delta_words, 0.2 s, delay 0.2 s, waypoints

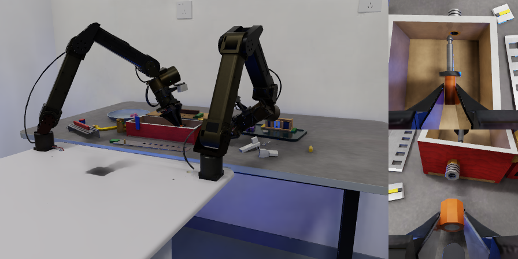R 96 342 1188, -74 60 29, 32 -6 95, 24. L -62 317 1258, 45 87 -20, -40 0 -92, 12. Camera 371, 0 26 97, 100 1 0

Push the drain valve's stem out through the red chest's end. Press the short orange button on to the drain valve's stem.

R left 5 near 1 tipnear 1 cw 5 tipleft 7 close 24 L right 2 down 17 near 2 tipright 1 close 12
